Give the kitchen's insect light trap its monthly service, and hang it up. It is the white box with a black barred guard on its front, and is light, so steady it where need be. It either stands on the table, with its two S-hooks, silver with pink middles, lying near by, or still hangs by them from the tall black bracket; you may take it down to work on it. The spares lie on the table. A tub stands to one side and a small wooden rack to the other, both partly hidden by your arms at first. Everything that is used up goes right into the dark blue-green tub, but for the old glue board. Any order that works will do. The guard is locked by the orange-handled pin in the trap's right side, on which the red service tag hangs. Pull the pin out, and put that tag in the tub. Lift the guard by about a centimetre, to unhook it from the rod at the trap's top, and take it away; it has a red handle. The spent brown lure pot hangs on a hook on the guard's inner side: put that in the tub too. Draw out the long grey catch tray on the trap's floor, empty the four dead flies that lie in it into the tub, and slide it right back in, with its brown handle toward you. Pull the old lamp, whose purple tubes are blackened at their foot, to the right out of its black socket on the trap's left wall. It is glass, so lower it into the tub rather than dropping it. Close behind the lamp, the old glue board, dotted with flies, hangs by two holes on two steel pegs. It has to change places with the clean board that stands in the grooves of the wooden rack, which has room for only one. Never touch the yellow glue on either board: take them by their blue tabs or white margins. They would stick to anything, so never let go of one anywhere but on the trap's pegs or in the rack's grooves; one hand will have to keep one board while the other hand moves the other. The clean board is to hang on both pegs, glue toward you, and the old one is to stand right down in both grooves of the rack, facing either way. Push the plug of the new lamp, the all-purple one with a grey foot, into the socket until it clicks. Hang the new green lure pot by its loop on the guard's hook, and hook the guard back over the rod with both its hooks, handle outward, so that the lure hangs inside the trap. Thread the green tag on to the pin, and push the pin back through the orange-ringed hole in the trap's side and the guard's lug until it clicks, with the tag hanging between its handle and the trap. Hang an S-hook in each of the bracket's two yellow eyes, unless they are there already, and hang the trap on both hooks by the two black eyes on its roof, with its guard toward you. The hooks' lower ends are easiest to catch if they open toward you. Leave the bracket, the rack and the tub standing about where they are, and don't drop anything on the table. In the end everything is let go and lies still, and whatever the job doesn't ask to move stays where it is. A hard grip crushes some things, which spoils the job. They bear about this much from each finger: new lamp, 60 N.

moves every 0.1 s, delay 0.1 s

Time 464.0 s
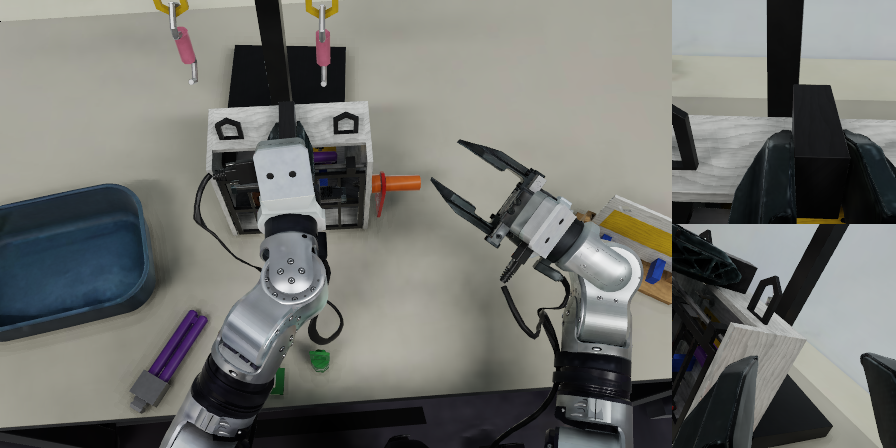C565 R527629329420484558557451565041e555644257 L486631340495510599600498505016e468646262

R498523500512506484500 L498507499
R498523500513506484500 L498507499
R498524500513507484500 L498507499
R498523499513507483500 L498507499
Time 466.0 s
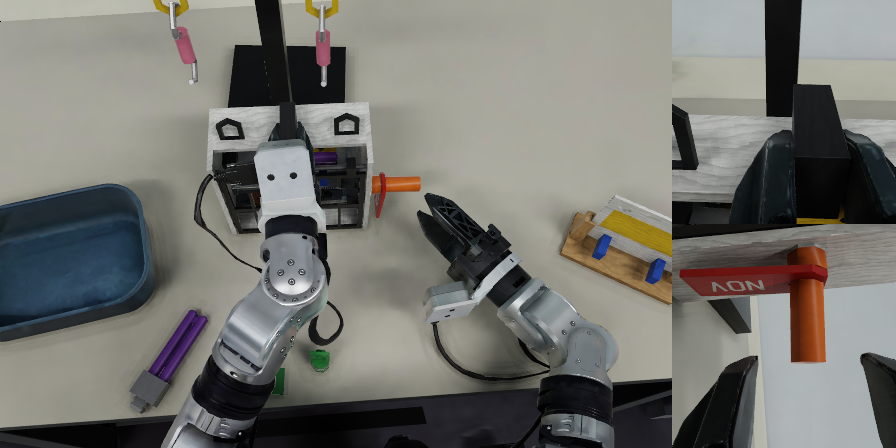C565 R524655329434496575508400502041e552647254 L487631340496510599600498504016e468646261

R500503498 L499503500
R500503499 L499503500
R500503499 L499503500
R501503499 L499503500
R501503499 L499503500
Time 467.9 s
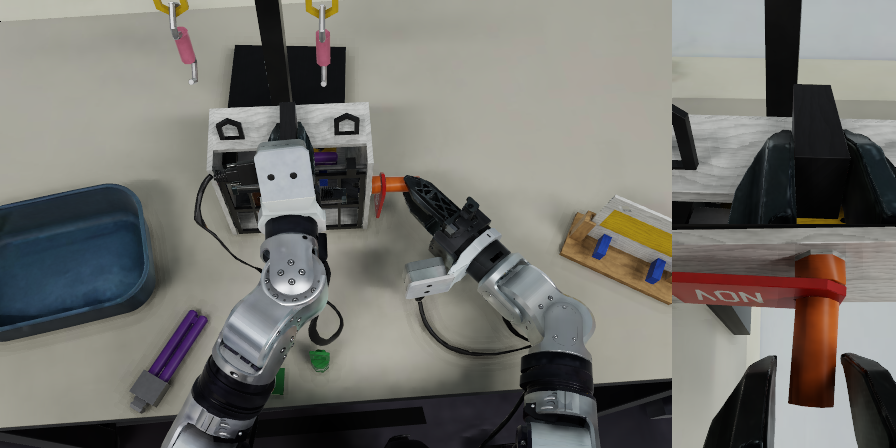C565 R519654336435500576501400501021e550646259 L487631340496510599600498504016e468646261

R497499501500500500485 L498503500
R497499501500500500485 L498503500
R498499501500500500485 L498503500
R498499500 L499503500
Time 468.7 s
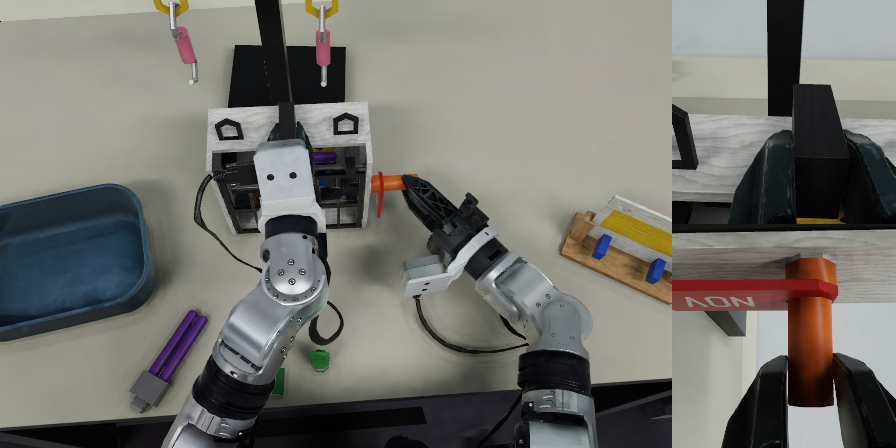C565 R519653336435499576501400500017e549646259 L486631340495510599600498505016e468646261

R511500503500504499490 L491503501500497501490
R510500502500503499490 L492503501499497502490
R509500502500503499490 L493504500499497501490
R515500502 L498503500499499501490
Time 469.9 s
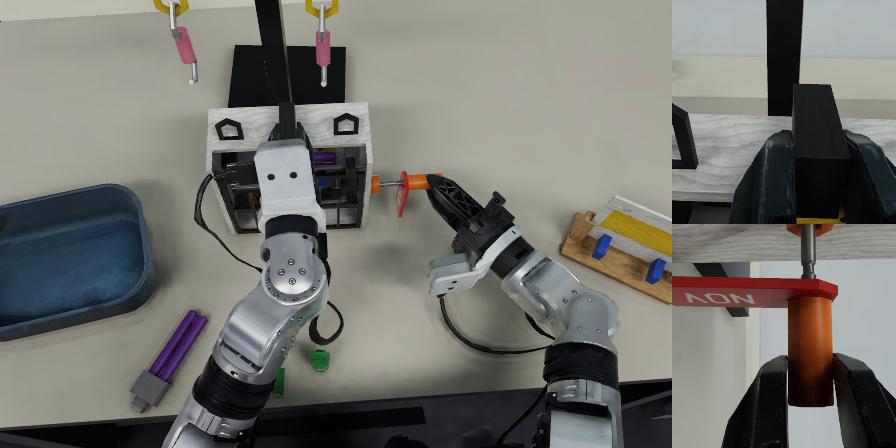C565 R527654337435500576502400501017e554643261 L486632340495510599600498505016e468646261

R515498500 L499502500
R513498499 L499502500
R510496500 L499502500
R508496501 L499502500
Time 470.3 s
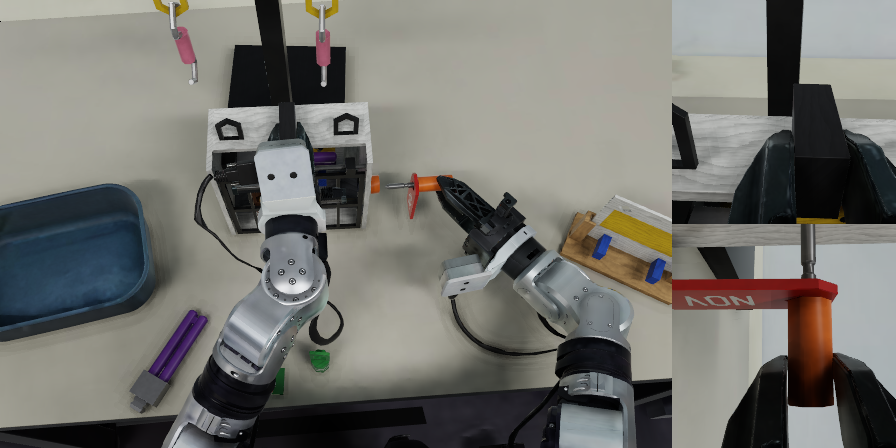C565 R529655337434501576501400502017e556641262 L486632340495510599600498505016e468646261

R507495501 L499502500
R507495501 L499502500
R508495501 L499502500
R506496501 L499502500
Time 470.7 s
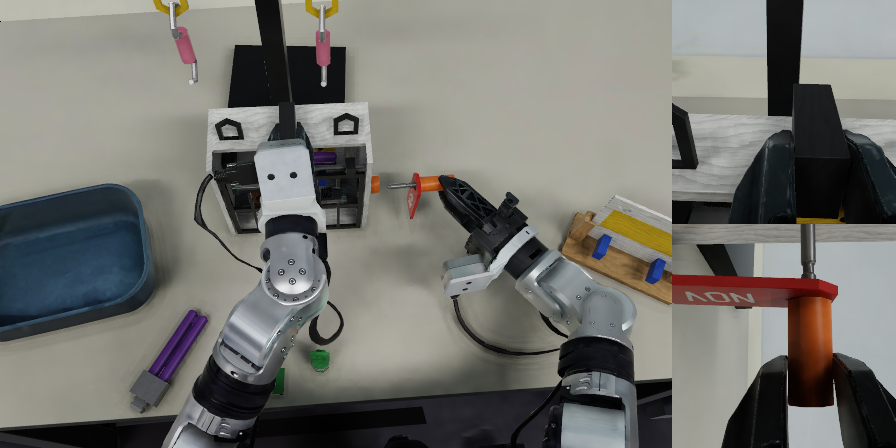C565 R530654337434501575500400502017e556641262 L486632340495510599600498505016e468646261

R504497501 L499502500
R503498501 L499502500
R502499500 L499502500
L499502500
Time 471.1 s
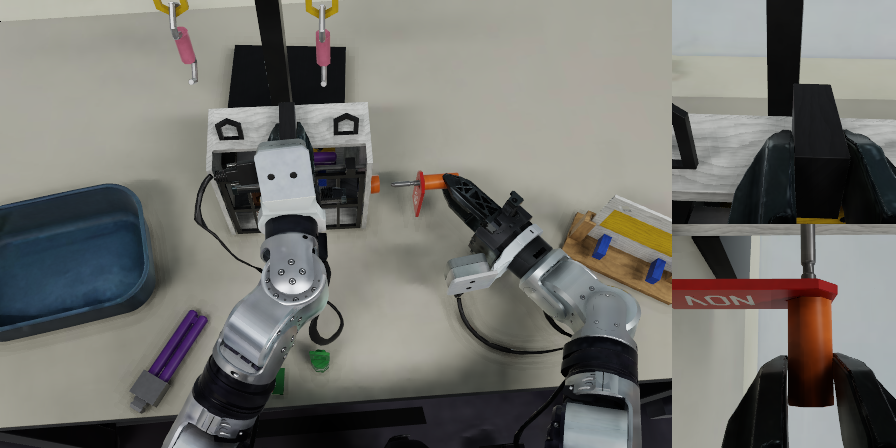C565 R531654337435500576500400501017e557640262 L486632340495510599600498505016e468646261

L499502500
L499502500
L499502500
R503497486 L499502500500500501529
R507494472 L499502500500500501529
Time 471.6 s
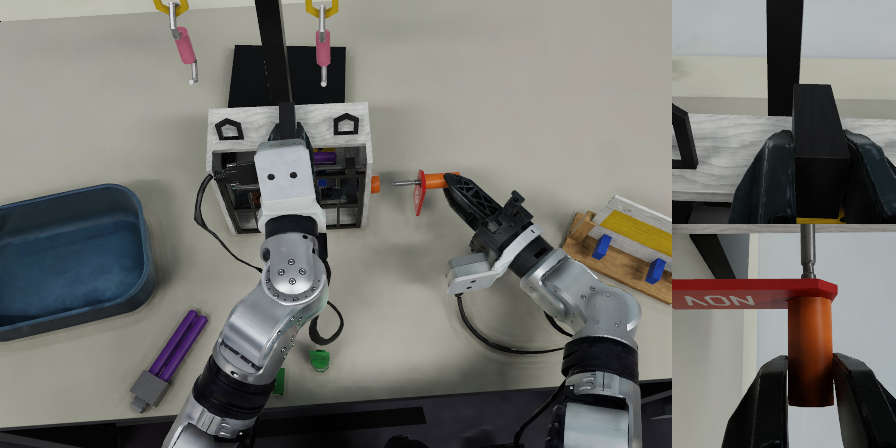C565 R531654336435500576500400501017e557641261 L486632340495511599600499505019e468646261

R504490476 L500499500501500500522
R497482477502497502490 L500499500501500500505
R495479472501497503490
R495478467500496504490
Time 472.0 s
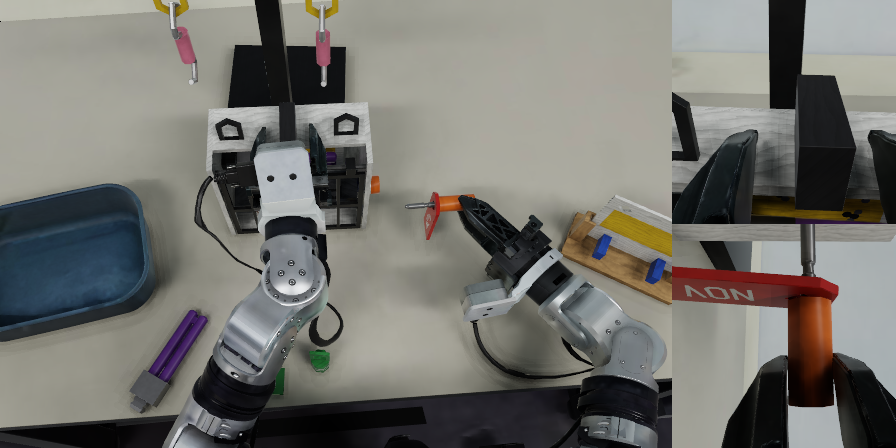C565 R534651327435502576499400502017e559644252 L486633340495511599600498505043e468647261

R495482479501497503490 L502496485500501500507
R496490492501498502490 L503493470500501500507
R498498498 L503489465
R498501499 L506488468504508499500
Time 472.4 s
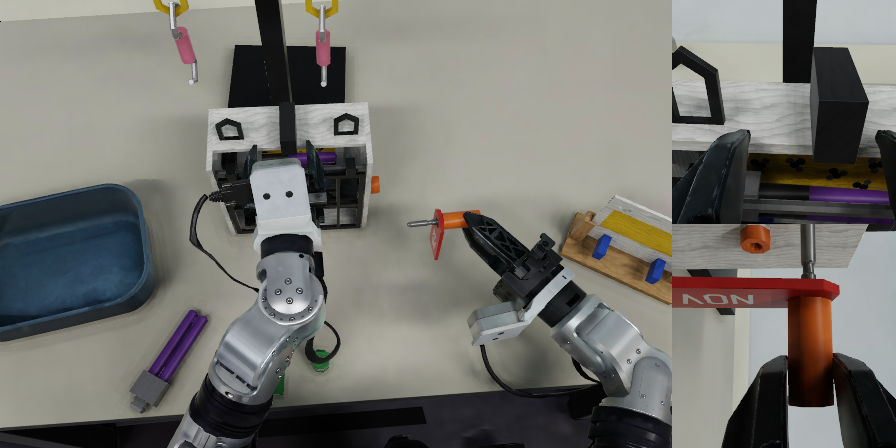C565 R533646321433500574501400501017e559645245 L485634334493513599600500507049e467649257

R498501499 L508492470505514499500
R498501499 L510497474505520498500
R499501499 L511498478506522497500
R499502499 L512499480506523496500
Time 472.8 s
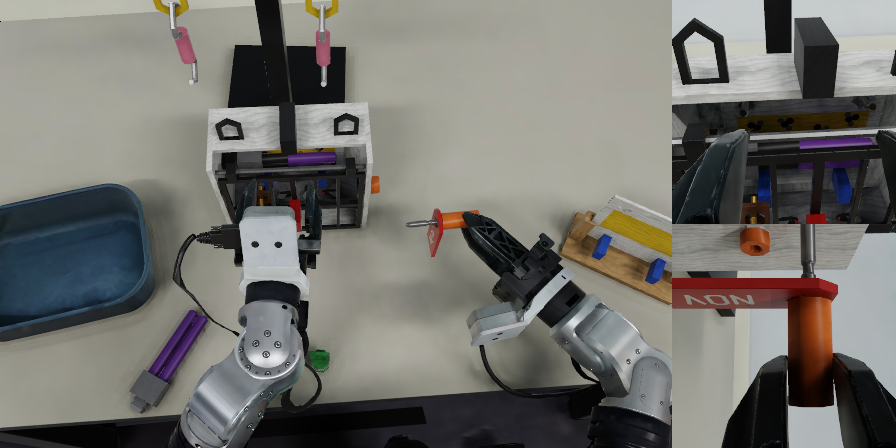C565 R533646321433500574501400501017e559645245 L486635324508512599600502492049e460651249

L512500480506522496500
L513501478505522496500
L513502476504522496500
R490498492499493503490 L516503472503522496500
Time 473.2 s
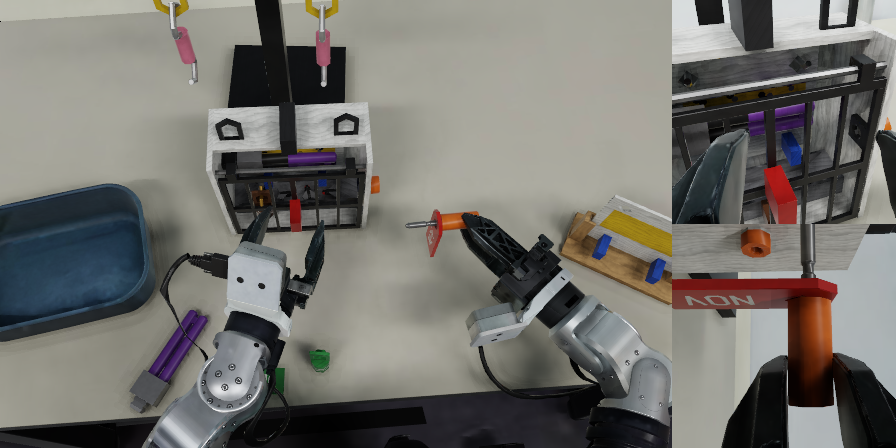C565 R533646321433500574502400501017e559645245 L489640317533510594594501466049e450651241

R481495484498485506490 L518505470503522495500
R474493479497480508490 L519506469503522495500
R475491479498479507490 L518506470503521495500
R484494486499486504490 L512501480503514497500
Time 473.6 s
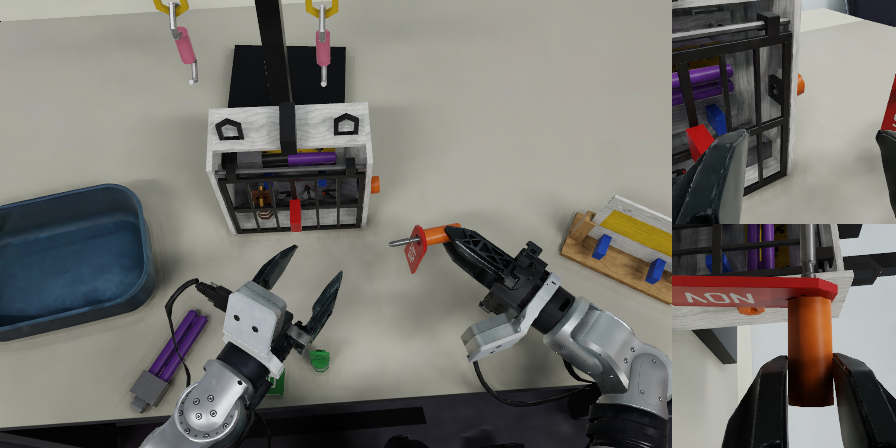C565 R526644315422495562509401504017e560645247 L495645307557509582582498443049e444648233

R486495487498487503490 L509500484503512497500
R486495488498487503490 L508501485503513498500
R485494487498487504490 L506503484503513498500
R491497492499491502490 L504499490502508498500
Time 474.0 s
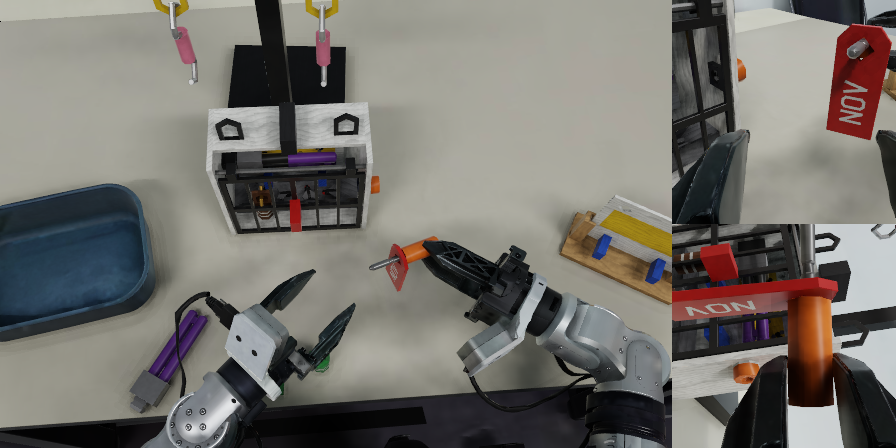C565 R520642310413492548514401508017e561643249 L498647301570507572572497430049e441647230

R493498493499493501490 L503498492502507498500
R494497494500493501490e509492505 L503498492502507499500
R494497494500494501490e509491504 L503499492502507499500
R495498495499494501490 L503498493502506498500
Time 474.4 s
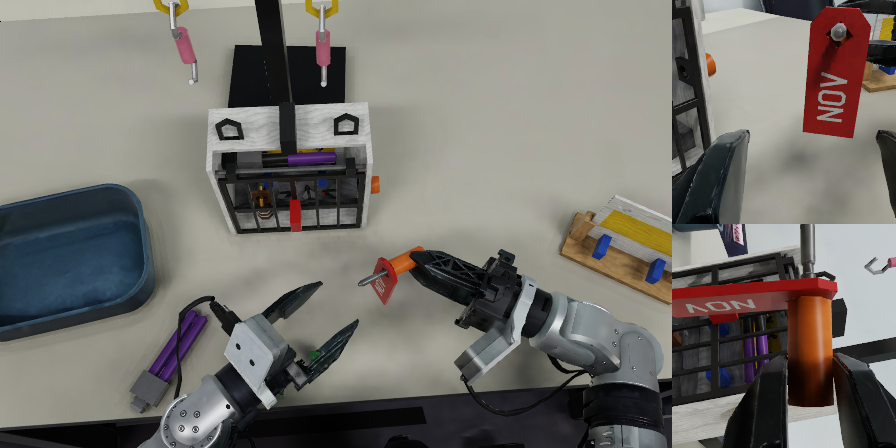C565 R517641307409489540516402511017e562642251 L500648298576506565565498424049e440646230

R494498496499495501490 L502498494502505498500
R495496496500495501490 L502498494502505498500
R496497496500495501490 L502499493502506498500
R498498498500496500490 L501498495501504498500
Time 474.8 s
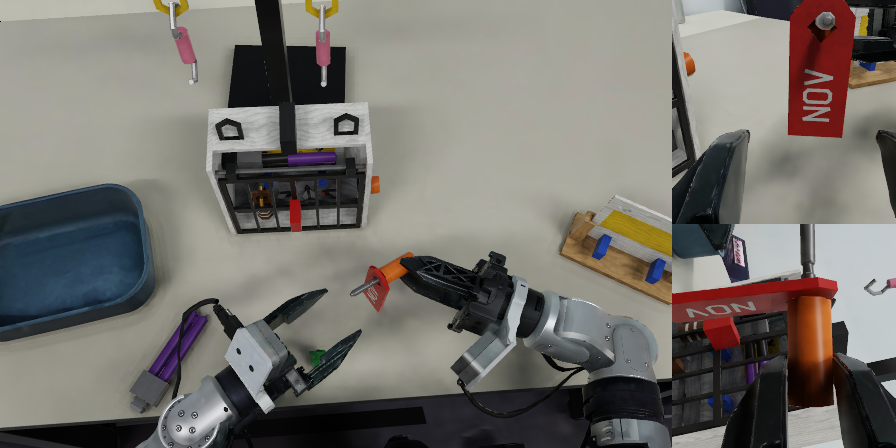C565 R514641305407488534518402513017e563641252 L501649296580505560560499420049e439646230

Re506494503 L500496498
Re506494501 L500495499
R502500501 L500495499
L500495499
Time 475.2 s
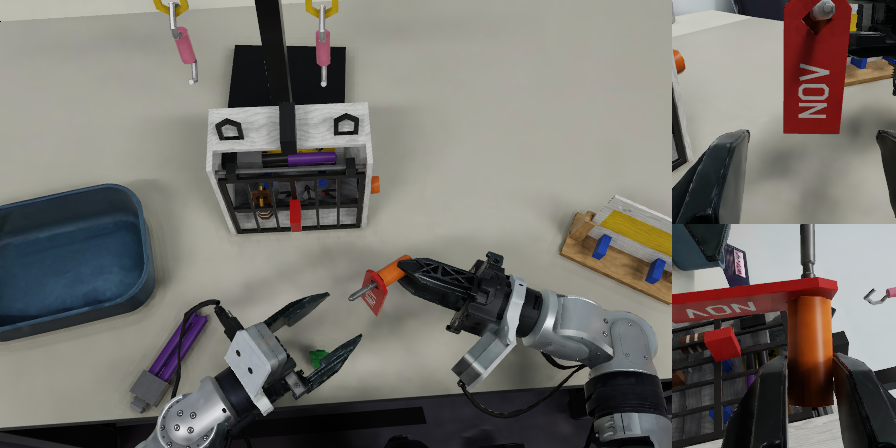C565 R514641305406487532519403514017e564640253 L501650295581505559559498419049e439645230

R502499501 L500495499
R502499501 L500495499
L499497500
hold
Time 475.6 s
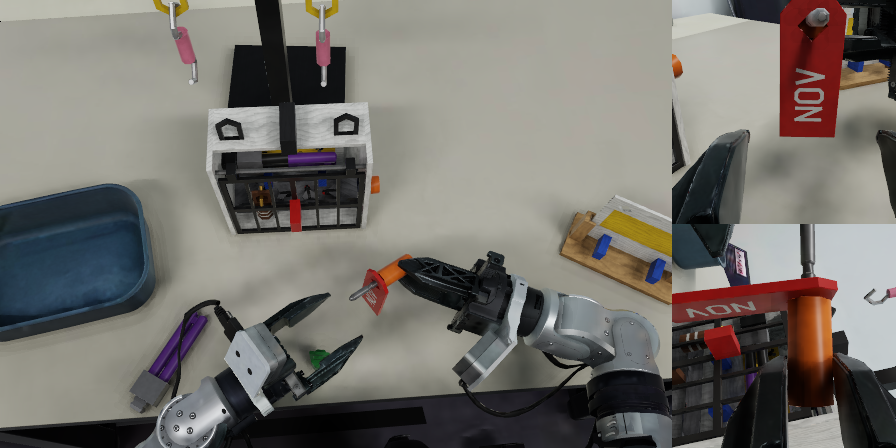C565 R514640305406488532517402514017e564640253 L501649295581504558558498419049e439645230

hold
hold
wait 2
L511503507503500496500
R500500501 L521505513506500490500
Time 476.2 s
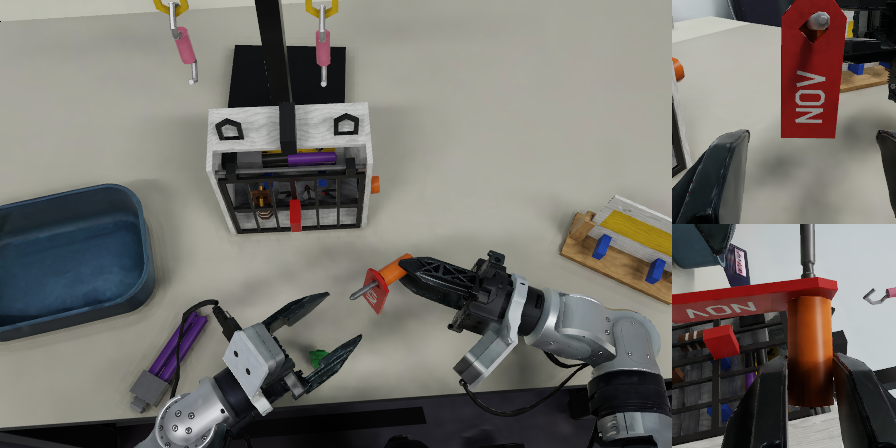C565 R514640305406488532517402513017e564640253 L501649296581502558558498419049e440646230

L526504514506500493500
L524505511503501499500
L515502505
L509503501
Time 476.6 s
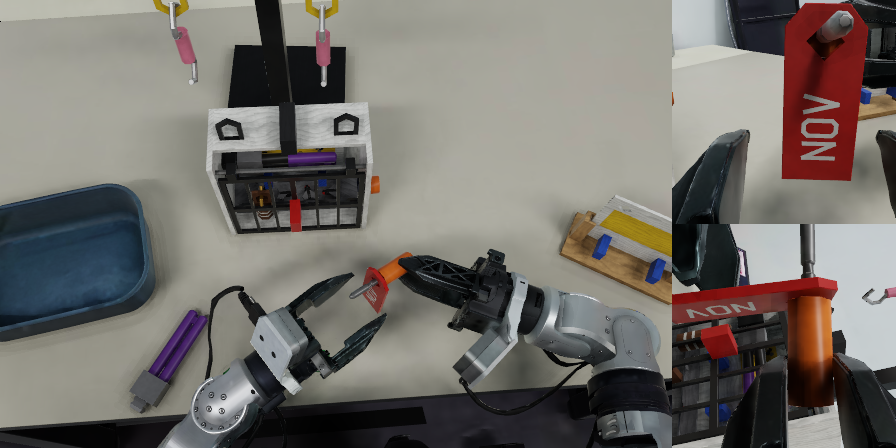C565 R514640305406487532517402513017e564639253 L508649301581492559558497419049e447650235

L504502499500501501460
L504501499500500501460
L504500499500501500464
L504500499501501500472
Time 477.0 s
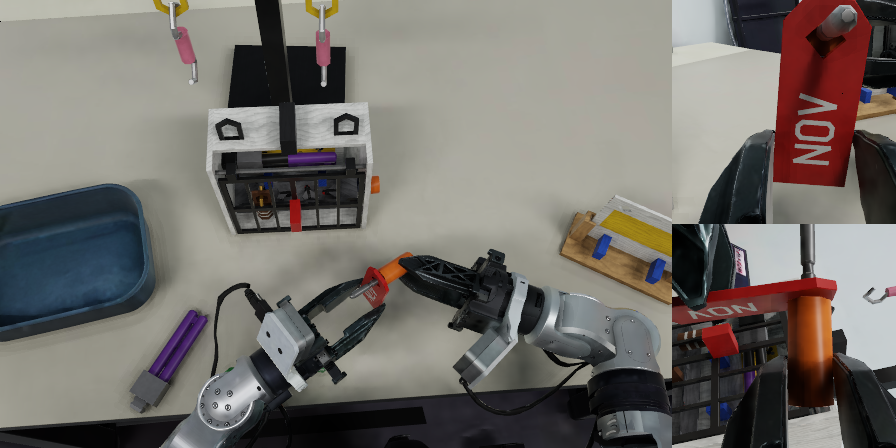C565 R514640305406488532517402513017e564639253 L509650301581493559559497419029e448650236

L503500498501501500472
L502500498501501500472
L502500499
hold
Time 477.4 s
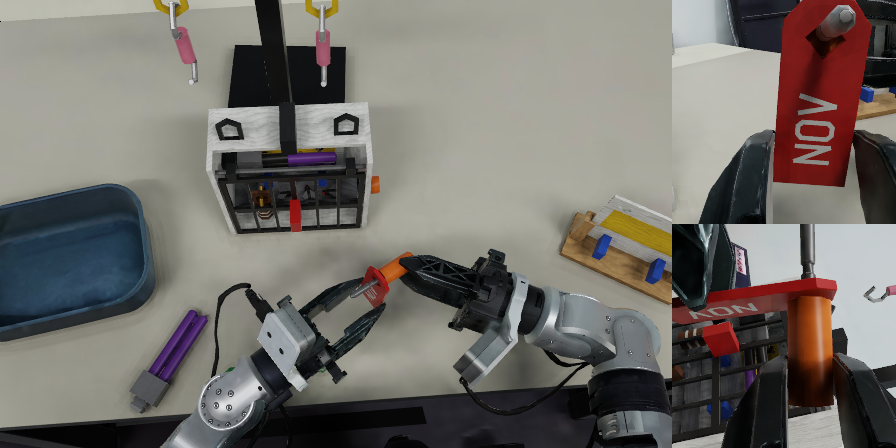C565 R514640305406488532517402513017e564639253 L509650301581493559559498419029e448650236

L495497495
L489494491
Re506495499 L481490485
R501499502e506494499 L474491485
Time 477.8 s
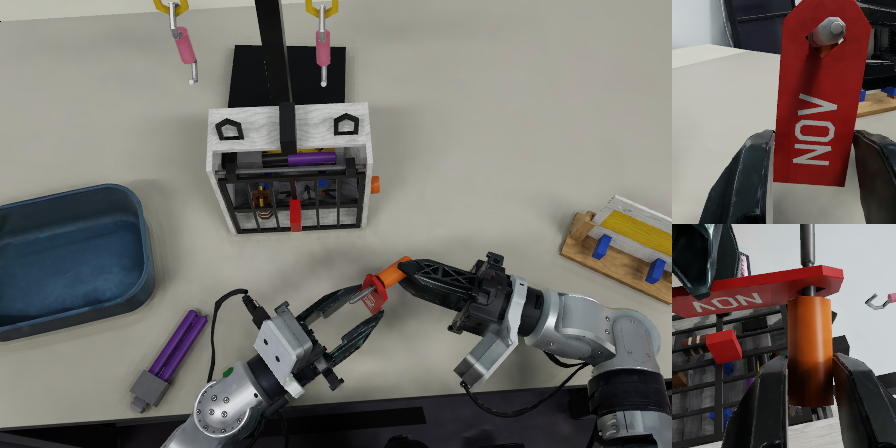C565 R514640304405488530517402514017e564639253 L507649299581493558558499418029e446649234

R501499502 L467492489496498503490
R500498502 L461492495494497506490
L472494500495498505490
L471495508493497506490
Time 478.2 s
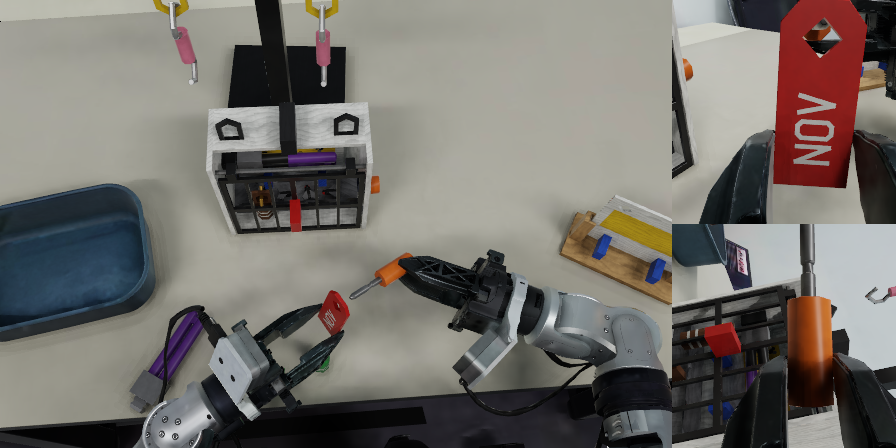C565 R514640305406488532517402513017e565638253 L497648294581502558558498419029e437643228

L466499513489496510490
L472499511491496509490
R503505497493501496490 L472498512491496509490
R505510494486501492490e518485489 L466500514489495511490
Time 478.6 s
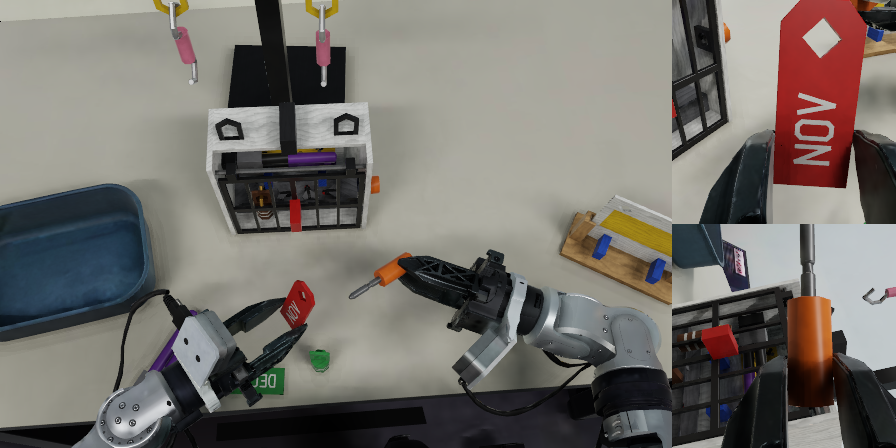C565 R514640305406488532517402514017e566638253 L488649296579517558560496420029e430637229

R504507495488501494490e515487492 L471499512492496509490
R502508495487501494490 L470498512492496509490
R503510494484502492490 L465499514490496511490
R504508496487501494490 L471499513492496509490
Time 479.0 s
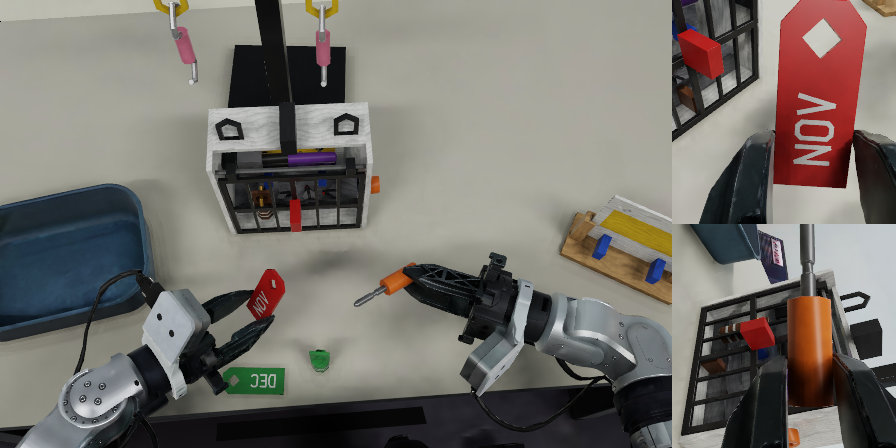C565 R516644303406503534508404529017e571633250 L479650299575535557562495422029e425630231

R503507496487501494490 L469499513491495509490
R505511494484502492490 L463499515490495512490
R505508495488502493490 L469498513493495510490
R504508495487501493490 L468498513492494510490
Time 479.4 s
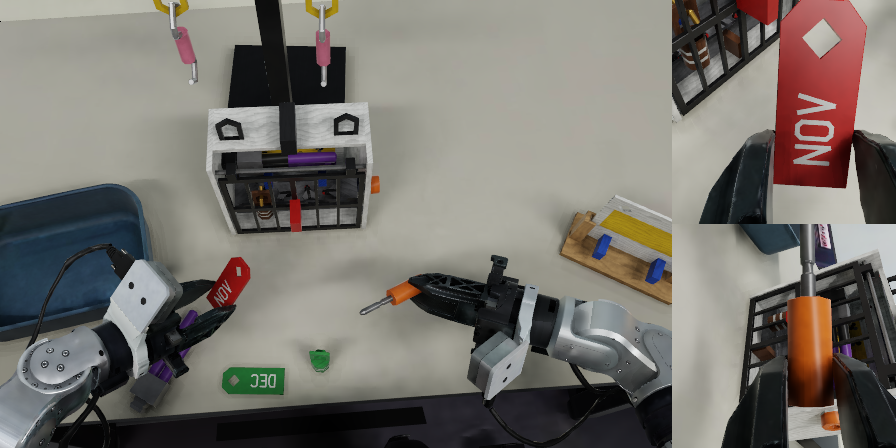C565 R518647301407517533499410544017e575628248 L469652302567552553565494424029e422622235

R506511495484501491490 L463499514490495512490
R508513493481502489490 L454499518487494516490
R507513492480503489490 L453503515485493516490
R504508495487502493490 L466503509490494511490
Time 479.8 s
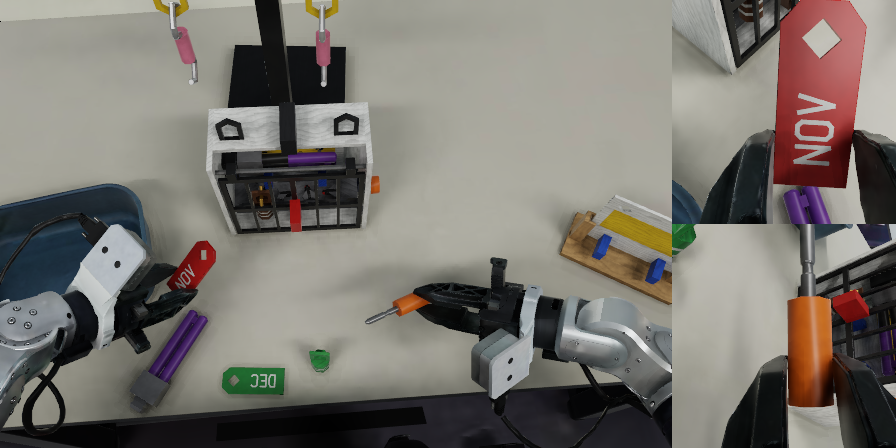C565 R519650299411534529490421561017e578623248 L458652306557567547568494426029e421616241

R505509495486502493490 L464505509490494512490
R507512494484502491490 L460503512489495514490
R506508496488501493490 L465499512493495512490
R506509495488501492490 L462504508490493512490
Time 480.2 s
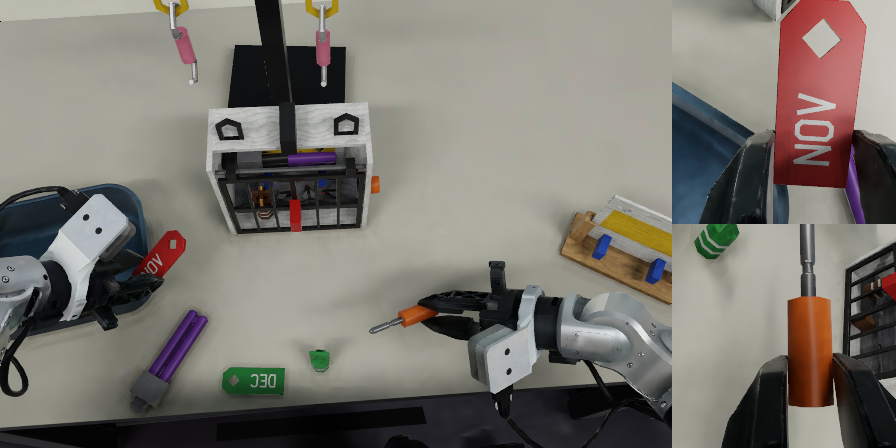C565 R521654297415547524484434574017e579618248 L448653310546580538570494429029e422613248

R507510494485502490490 L460503510489494514490
R506508495488502492490 L466499512493494511490
R507509495487502492490 L462503508491494512490
R508511494485501490490 L458502510489494514490
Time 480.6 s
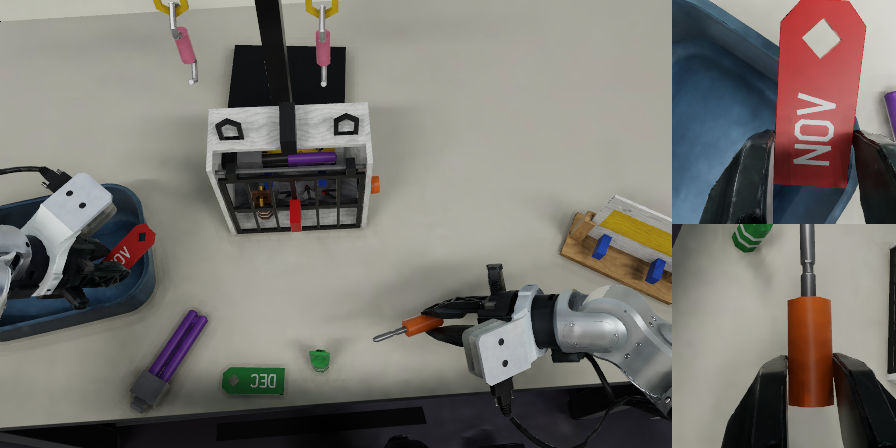C565 R522656295420558516480448583017e579616249 L439655312533590528572495431029e424611255

R507508496489501492490 L466498511494495512490
R508509495488502492490 L464508507493494512490
R509510494486502491490 L464514507492495512490
R508508496488501492490 L467510510494495510490
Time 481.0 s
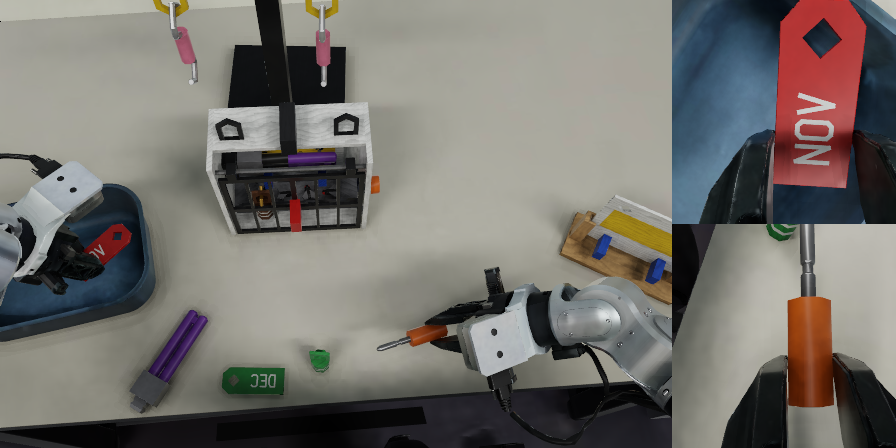C565 R524659293426566507476464590017e579615251 L430658315520596517574496433029e427611262

R508508496489501492490 L475518504497495507490
R507509496488502492490 L484527502500496503490
R507509496487502491490 L490531503502497502490
R507513493485502491490 L492524505504497501490
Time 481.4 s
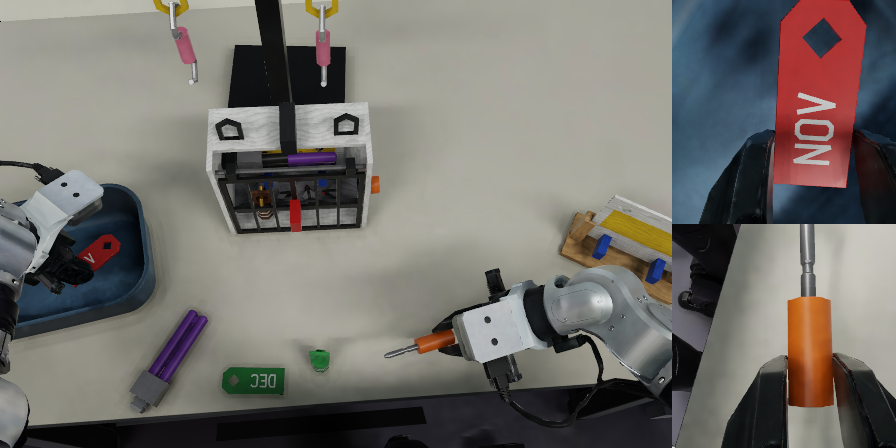C565 R526662291433574498475480595017e579614253 L425668315513599510575497434029e432615267

R507516492482502490490 L492517506504497500490
R505520495487502493490 L494506506504497500490
R504521498493501496490 L493499505503497500490
R504520500498500497490 L493495504503497500490
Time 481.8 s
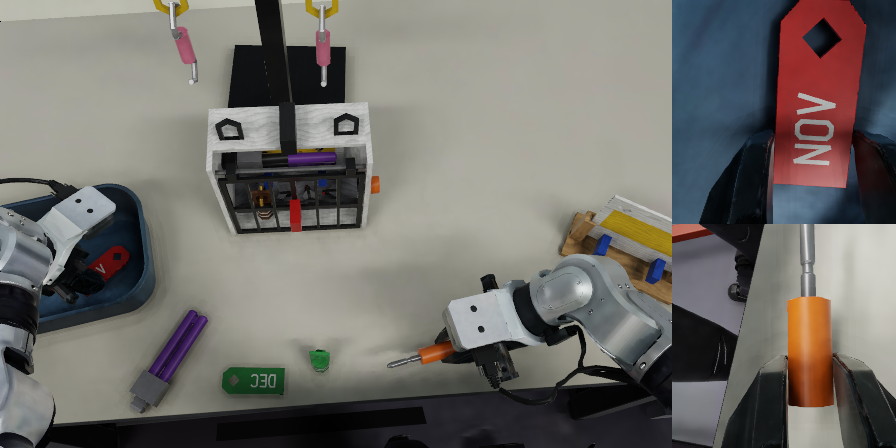C565 R527667289439578486476498597017e577616257 L425676315513599511576497435029e434619268

R503517501 L493494504503497500490
R502514500 L494494504503497500490
R501512500 L494494504503497500490
R501509501 L495495503502498500490
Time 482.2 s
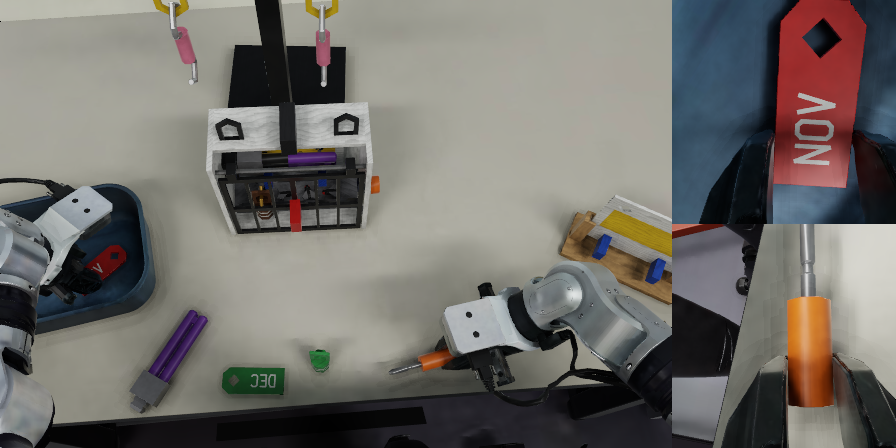C565 R528672288441579484475501597017e576619257 L424676315513598512576498435029e434619268

R501509501 L497496503
R501510501 L498498502
R500510501
R500507501
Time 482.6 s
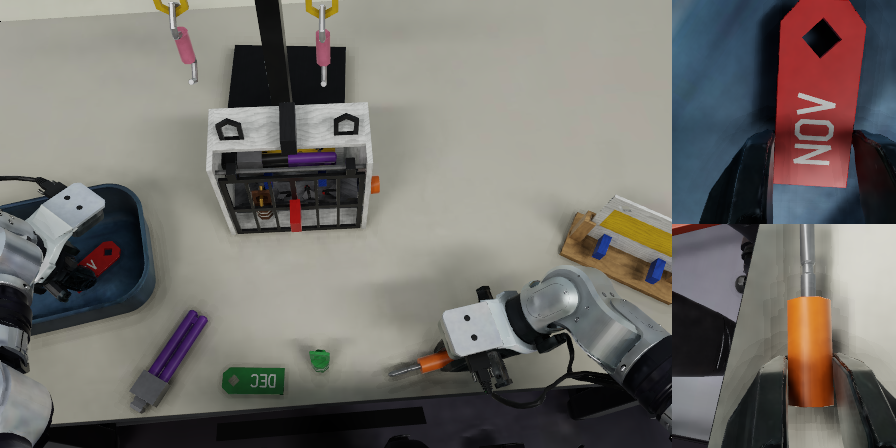C565 R528675289441579484475501597017e576620257 L422675316512598514577499437029e434618268

R501504500
R501502500
R500502501
R500502501
R501502501
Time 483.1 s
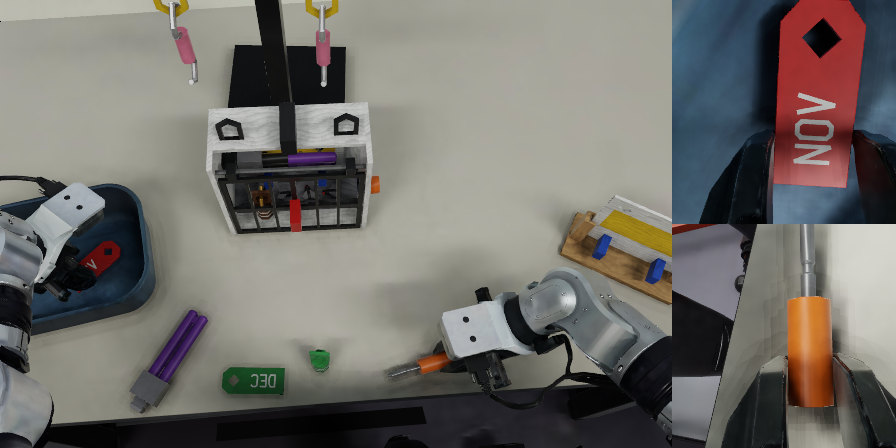C565 R528676288441579484475501597017e575621257 L422675316512598514577499437029e434618268

hold
hold
hold
hold
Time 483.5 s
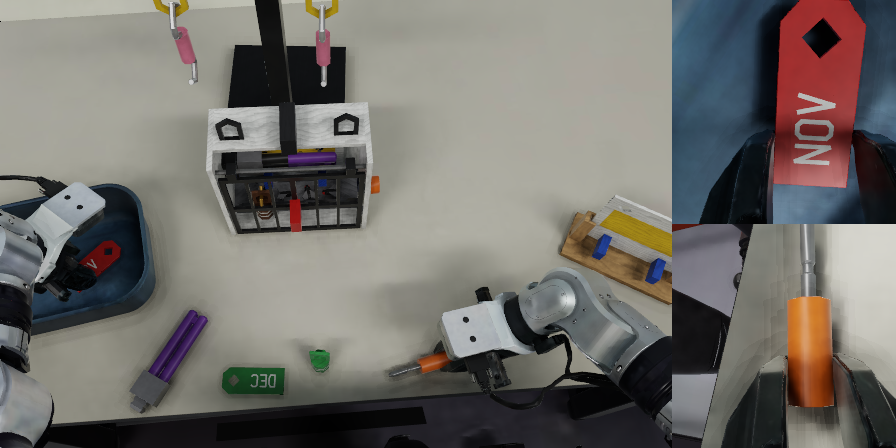C565 R528676289441579485475500597017e575621257 L422675316512598514577499436029e434618268

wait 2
R499500500499500500523 L500499500500500500516
R499500500499500500523 L500499500500500500516
R509483503499500500519 L500479500500500500512
R519467507499499501505 L500459500
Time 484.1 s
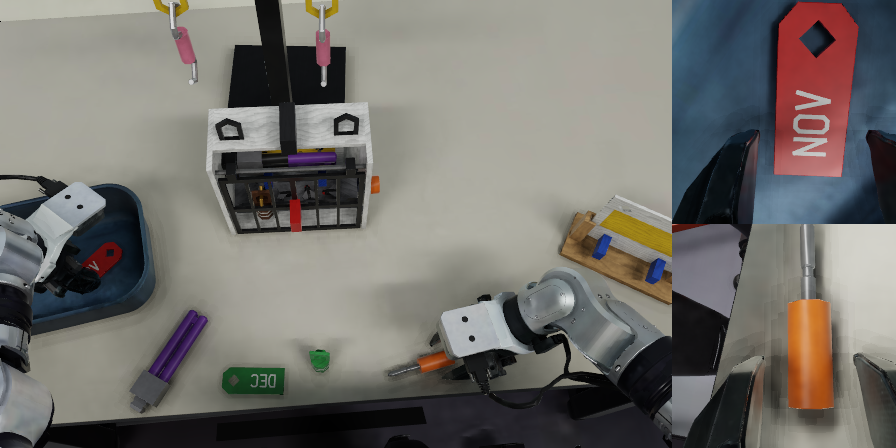C565 R528676289441579484475501597037e575621258 L422674316512598514577499436042e433617268

R500470508499496504500 L503456498503498499500
R476483506498493508500 L507466495504497498500
R465494503496491508500 L510472496505497496500
R464499501495491508500 L513478498508496494500
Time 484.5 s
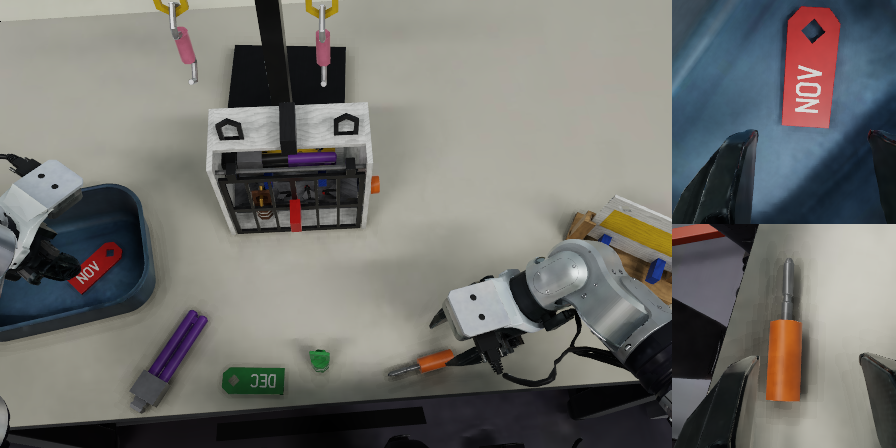C565 R525668291438575479469500595040e574620260 L422660316511598518578502438043e429611264

R464500502495491507500 L513484497511495493500
R465501502495491507500 L515487497512494492500
R465501502495491506500 L516485499513495492500
R464501502496491507500 L516483500514494492500
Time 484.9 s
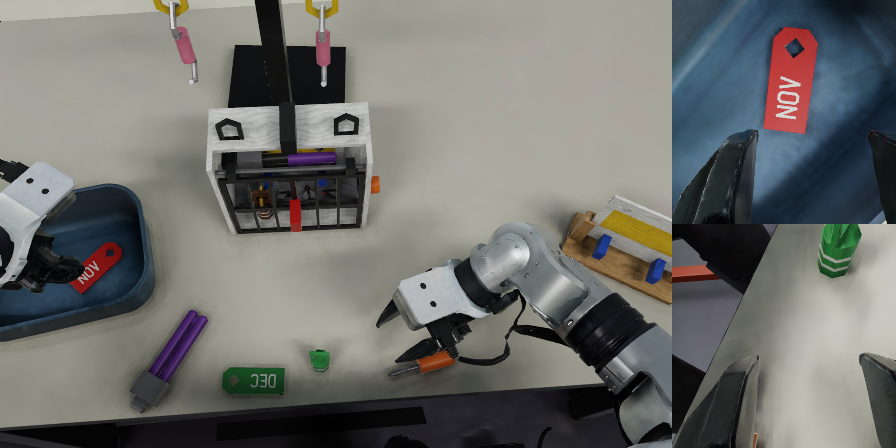C565 R511667292433567468458501591040e566626268 L425655314515594529582504444043e425610257

R465500503497491506500 L515482499514494492500
R480500502498494503500e483499515 L517478499516494491500
R493501501e494494508 L518475499518493491500
L519473499520492490500
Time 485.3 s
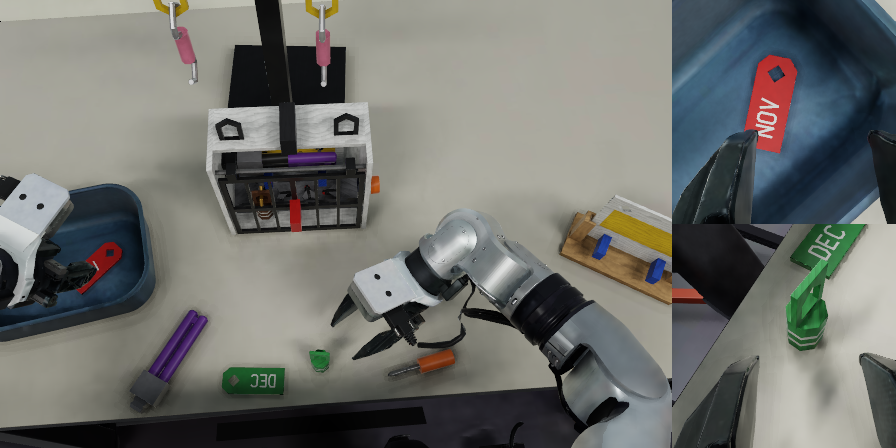C565 R500667292432561459449502586040e558629273 L429652312519588544587505451043e422612249

L519470499521492490500
R502498502 L518468500522491490500
R502498502 L518468499522491491500
R501498502 L517469498521491492500
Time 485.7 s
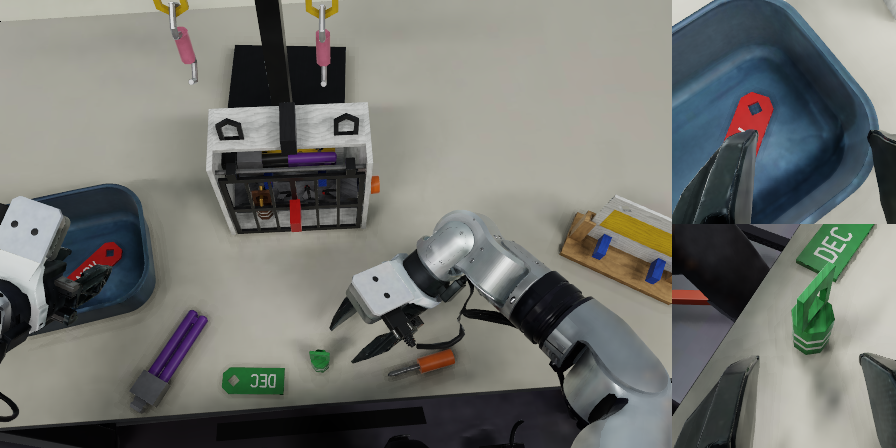C565 R500668291433560458448502586040e558628274 L435646310522574564593505463043e421617239

L515471496520491492500
L513475494518492493500
Re502493503 L511481493515493494500
Re502493503 L509485494512495496500e510520492
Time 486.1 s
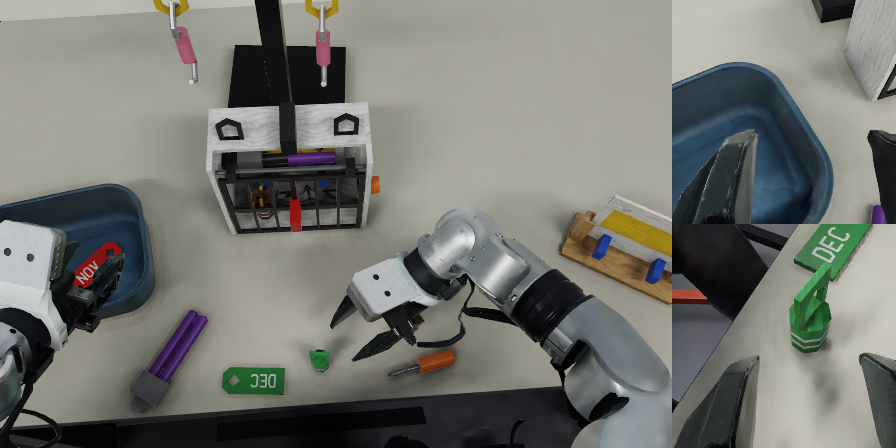C565 R500667292433561458449502586040e558627274 L441638309520555581597503474043e424627234

L506490496507497498500
R500501498 L504494496505498498500
L505496495504498498500
L506495495505497497500
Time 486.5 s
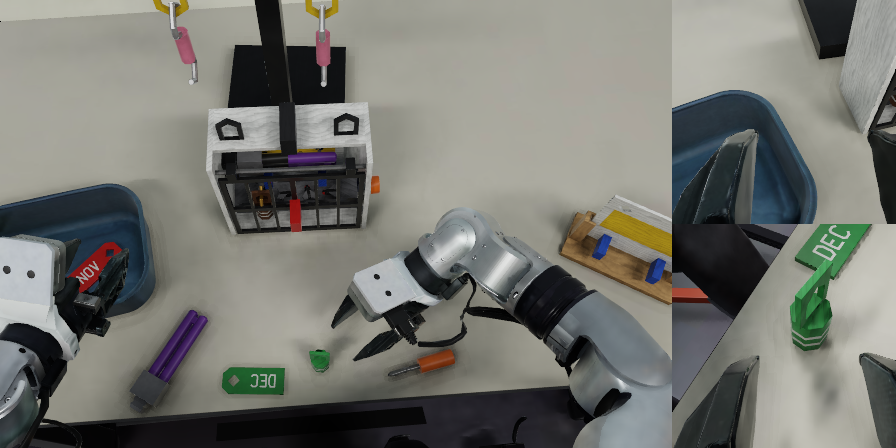C565 R500667292433561458448502586040e558626275 L443634308518545587598502479043e427633233

L506494495506497497500
L506495495505497497500
L505497495504498498500
L503499496
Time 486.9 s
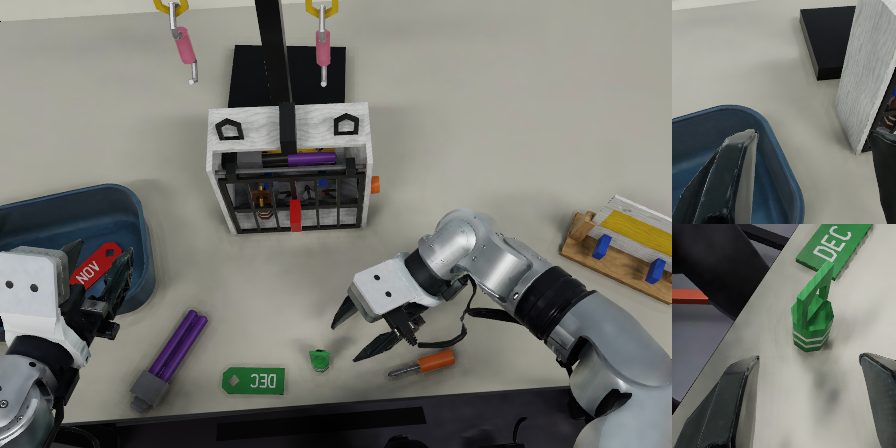C565 R500667292433561458449503586040e558626275 L444631307516538591599500483043e429636232

L502501497
L500502498
L500502497
L500502497
L500502497
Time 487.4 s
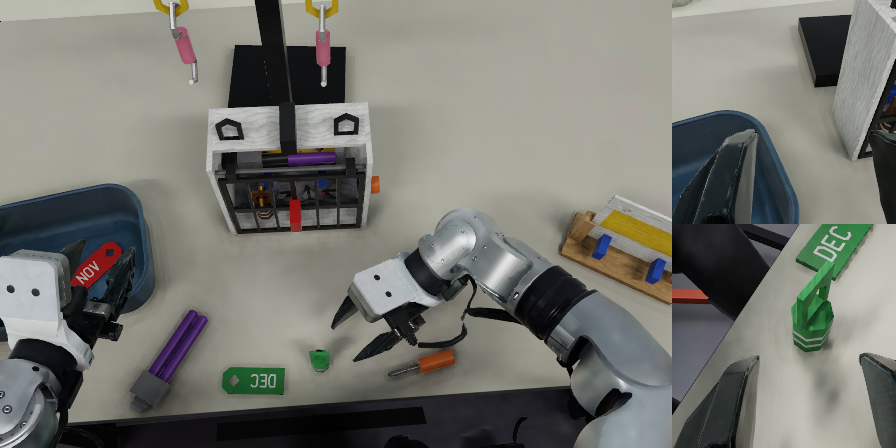C565 R500667292433561458449502586040e558626275 L445631307515536592599500484043e429636231

L501502498
L502501499
hold
hold
